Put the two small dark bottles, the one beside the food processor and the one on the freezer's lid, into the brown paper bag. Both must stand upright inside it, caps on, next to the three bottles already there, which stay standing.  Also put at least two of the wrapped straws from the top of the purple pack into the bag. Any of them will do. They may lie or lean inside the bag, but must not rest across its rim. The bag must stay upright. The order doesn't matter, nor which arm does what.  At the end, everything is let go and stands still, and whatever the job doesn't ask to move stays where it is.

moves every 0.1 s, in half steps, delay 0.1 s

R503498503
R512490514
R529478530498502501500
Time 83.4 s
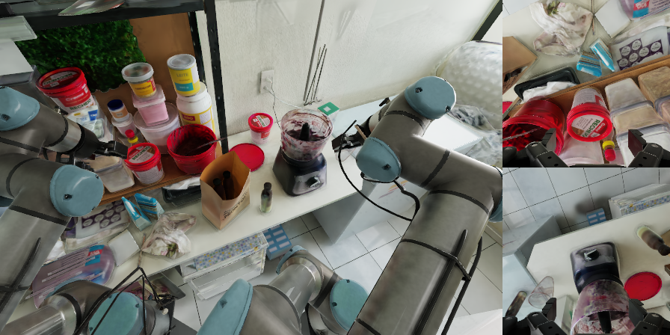C550 R578630376495588547400499491087 L399630367498588548400499497087

R551462553496502501500
R573452578491504502500
R594446604489504501500
R616444629487506500500
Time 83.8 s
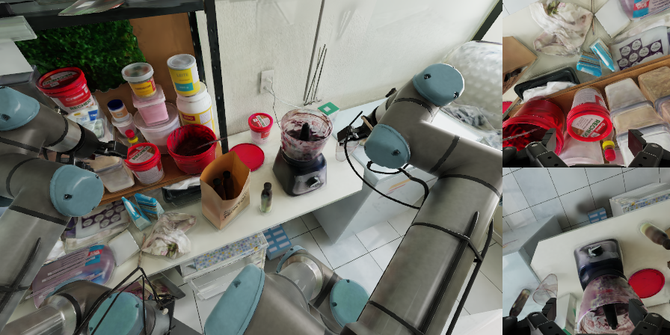C550 R584626383495589545400499492087 L399630367498588548400499497087

R635450654485506500500
R651462677485508502500
R666482698483508501500
R630494658487506500500
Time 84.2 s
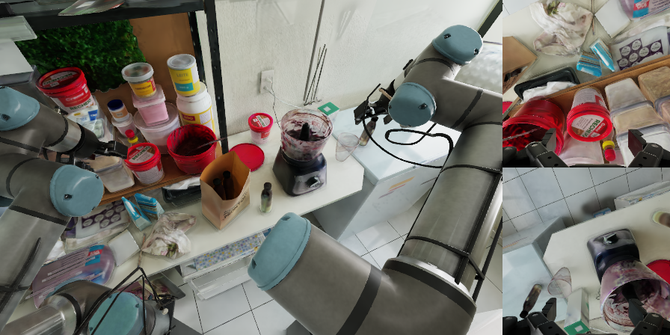C550 R601620402496592540400498495087 L399630367498588548400499497087

R636514673487506500500
R641538684485506500500
R655564707484506499500
R623558667487506500500
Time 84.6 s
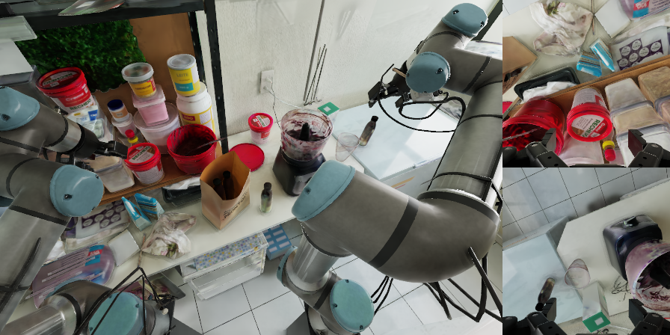C550 R618621423497594534400498498087 L399630367498588548400499497087

R627582676485506500500
R627606682485506500500
R632636694484506499500
R602616654488504498500
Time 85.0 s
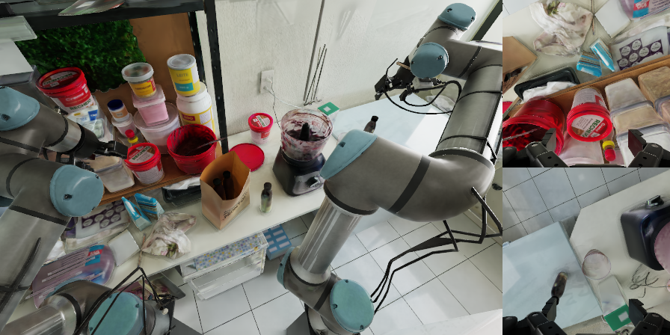C550 R634632445498596529400498500087 L399630367498588548400499497087

R598634653488504498500
R590648646488506498500
R588666645488506498500
R581676639488506498500
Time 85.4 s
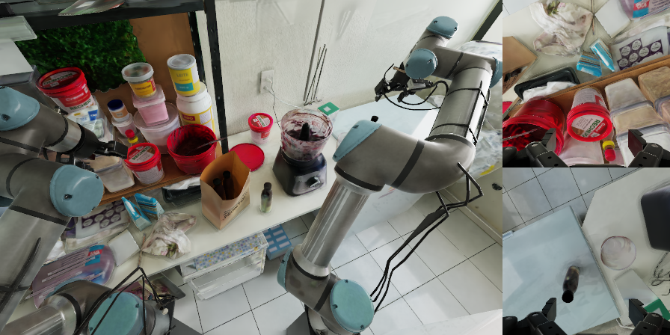C550 R646648464499597524400498503087 L399630367498588548400499497087

R571674624488504498500
R557660603490504499500
R542636582490504499500
R529602557494502498500
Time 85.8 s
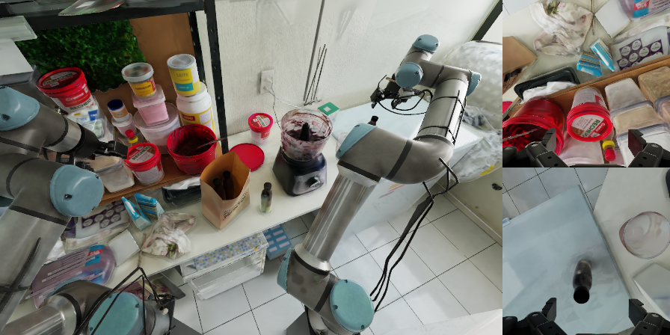C550 R654668478500598519400499505087 L399630367498588548400499497087

R518568537
R509540519
R505522512
R502510507
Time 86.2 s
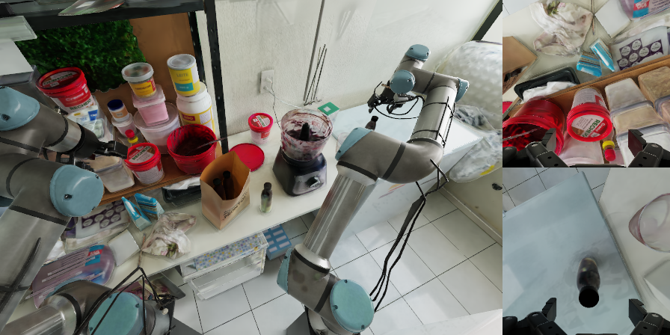C550 R656676482501598518400500505087 L399630367498588548400499497087

R501506504
R499504502
hold
hold
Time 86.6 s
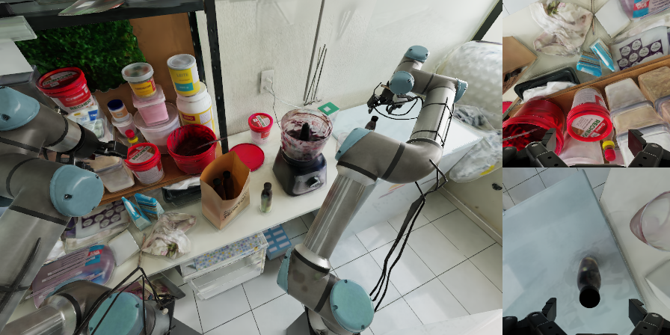C550 R657676483501598518400500505087 L399630367498588548400499497087

hold
hold
hold
hold
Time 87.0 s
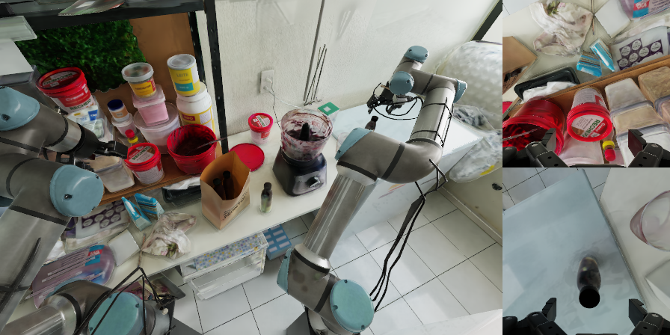C550 R656677483501598518400500505087 L399630367498588548400499497087

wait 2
R500496500
R501506502500500500479
R503516505500500500479
R502526507500500500479
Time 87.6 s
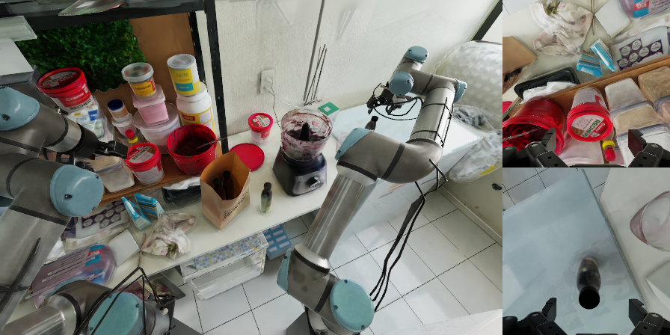C550 R656677482501598518400500505087 L399630367498588548400499497087

R503532509
R502538509498500501490
R502536509498500501481
R502534507498500499480
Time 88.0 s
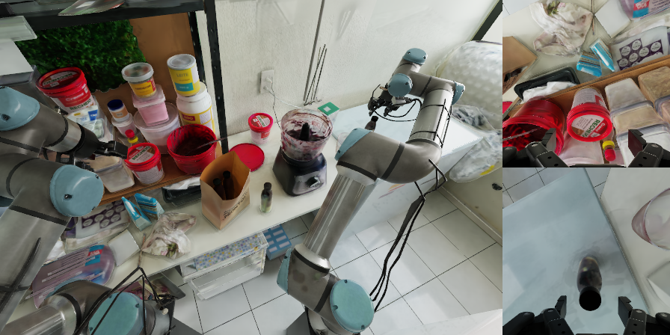C550 R657680483501598517400500505066 L399630367498588548400499497087

R502530507500500500480
R502528507
R503530505500500500490
R501526504
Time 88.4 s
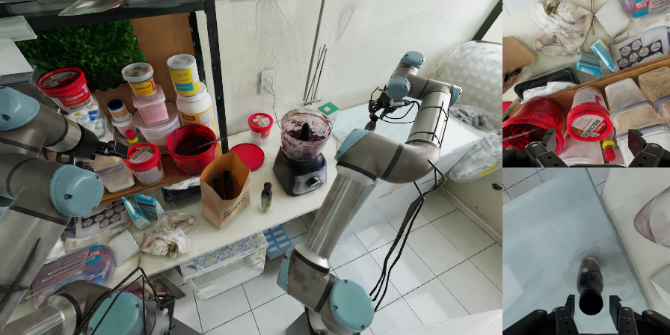C550 R657683484501598517400500505046 L399630367498588548400499497087

R501524504
R501522504
R501522504
R501520504
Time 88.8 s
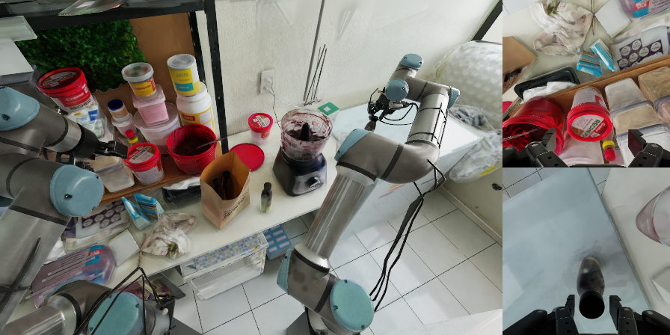C550 R657685485501598517400500505046 L399630367498588548400499497087

R501516502499500502460
R499512502499500502460
R499510502500500500460
R499508502
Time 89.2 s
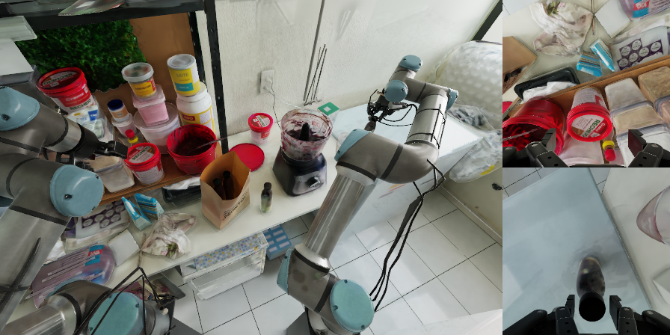C550 R657686485501598517400500505036 L399630367498588548400499497087

R500506500500500500464
R500506500500500500469
R501506498498500501468
R501506498498500501468
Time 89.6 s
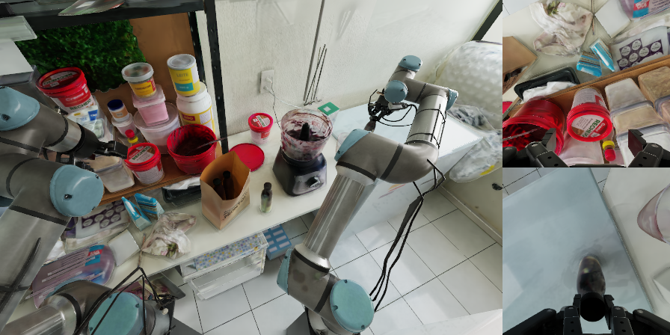C550 R657686485501598518400500505031 L399630367498588548400499497087

R501506498
R501506498
R501506498
R501506498
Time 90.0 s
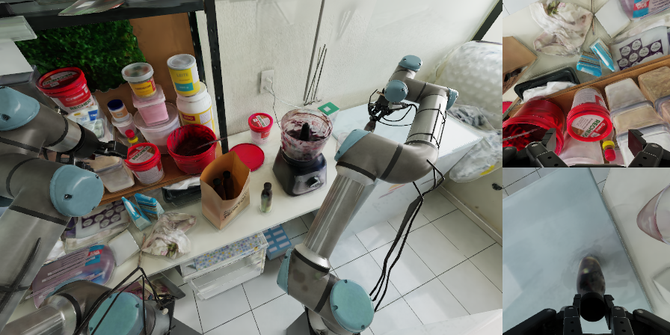C550 R657686485501598518400500505031 L399630367498588548400499497087

R501494498
R500482500
R500482500
R500482500
R500486500
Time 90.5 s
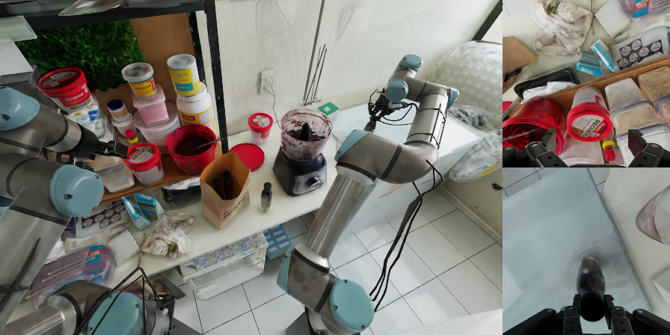C550 R657685485500599517400499505031 L399630367498588548400499497087

R500492500
R500496500
R502496501
hold
hold
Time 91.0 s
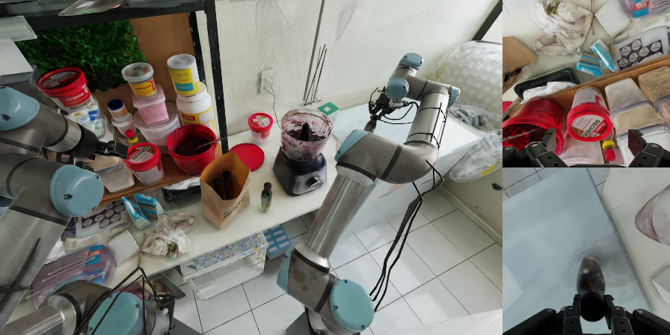C550 R657684485500599517400500505031 L399630367498588548400499497087

hold
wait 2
R500492492
R501462469500492500490
R503418436498484499490
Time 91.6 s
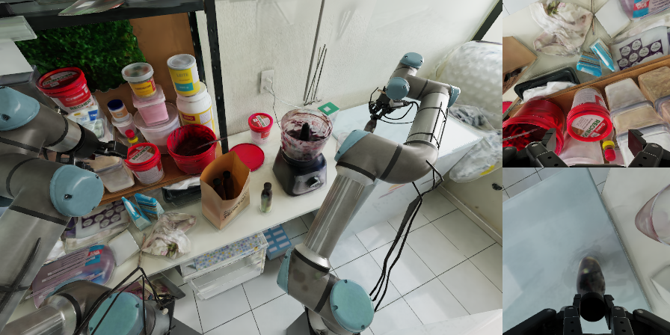C550 R657684485500599517400499505031 L399630367498588548400499497087

R499364391498474499490
R492316345498462499490
R490344366498468499490
R478322330498462499490
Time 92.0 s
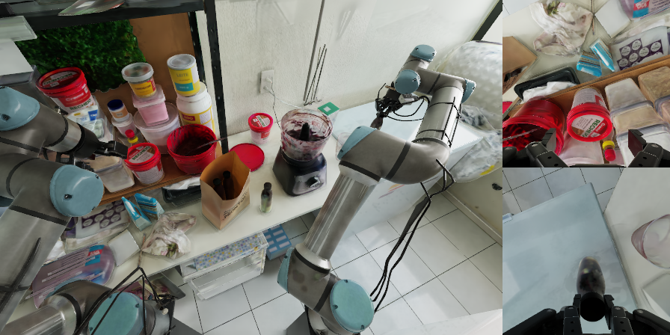C550 R657668472499599516400500493031 L399630367498588548400499497087

R459306296498454499490
R463344330498462499490
R441328292500456500490
R451376343500468500490
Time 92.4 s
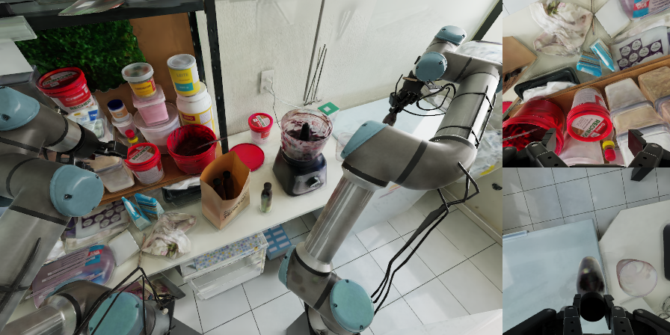C550 R654648450496599514403500477031 L399630367498588548400499497087

R429364305500460500490
R405358275502454501490
R419386313502462501490
R396388291502456501490
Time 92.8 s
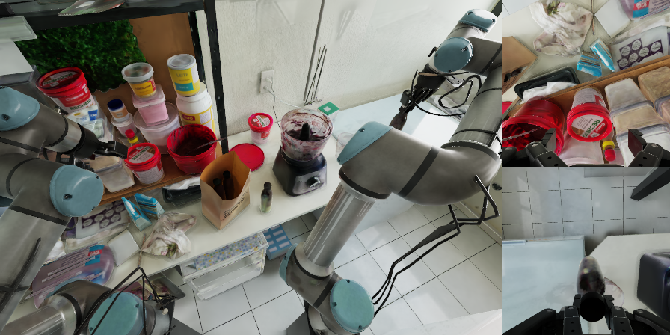C550 R645631427494599513408499461031 L399630367498588548400499497087

R381400285502454501490
R403426329502464501490
R392434325504462501490
R392448338503466503490
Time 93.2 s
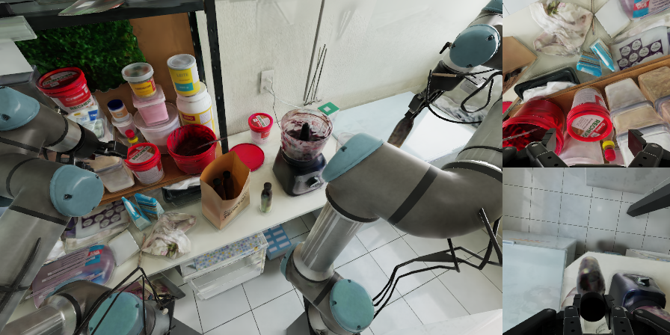C550 R633620404491599513416500446031 L399630367498588548400499497087

R396460352503468503490
R413472380504474501490
R439482419502482501490
R462490451502490501490
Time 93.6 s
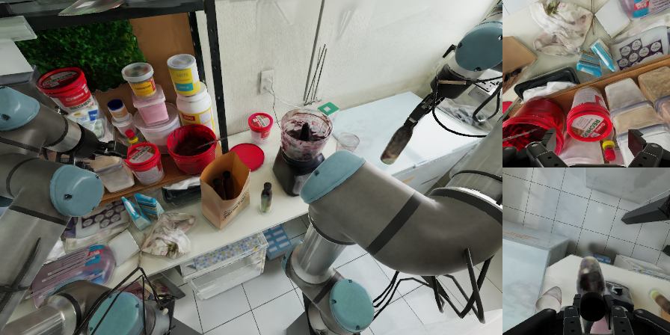C550 R622616388489599513423500436031 L399630367498588548400499497087

R480494475
R489498488
R493498494
R495500496
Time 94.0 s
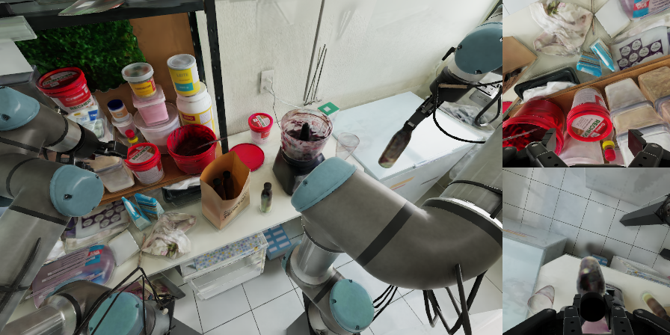C550 R620615385488598513425500434031 L399630367498588548400499497087

hold
hold
hold
hold
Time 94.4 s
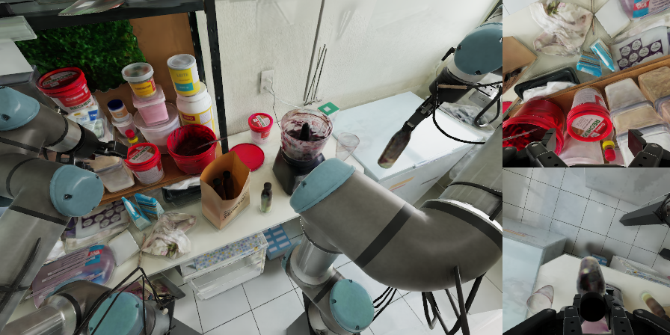C550 R619615384488598513425500434031 L399630367498588548400499497087

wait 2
R494500505500498500490
R468500515500492500490
R430500531500482500490
R379502547500470500490
R326502558500458500490
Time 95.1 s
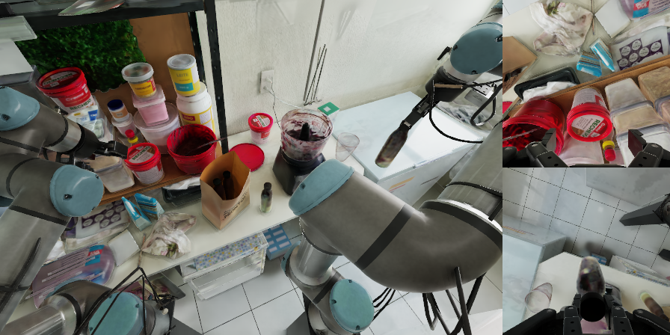C550 R614615387488598513428500431031 L399630367498588548400499497087

R275504562500446500490
R227504554500438500490
R278502538500450500490
R251502521500444500490
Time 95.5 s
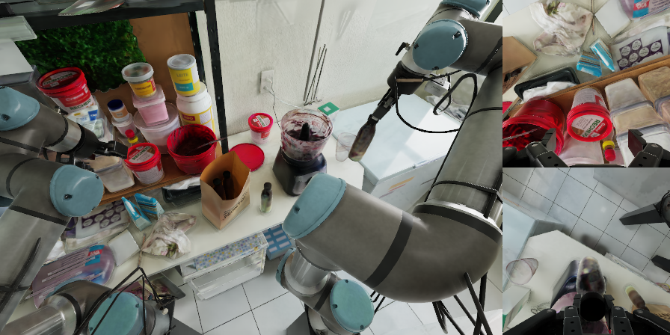C550 R587615394485598510445500417031 L399630367498588548400499497087

R227504499500438500490
R279504492500450500490
R246504470500442500490
R225504442500436500490
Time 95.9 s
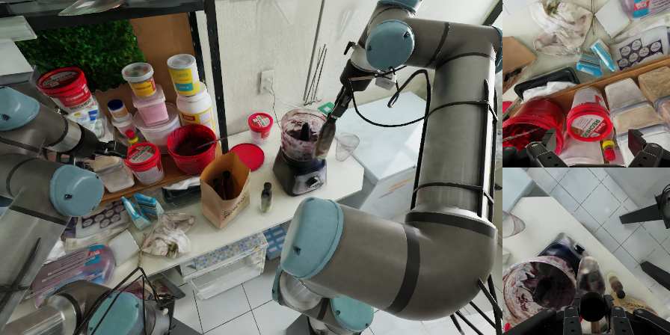C550 R559616395483598506465500406031 L399630367498588548400499497087

R278502448500448500490
R257502420500442500490
R251504396500440500490
R303504412500452500490
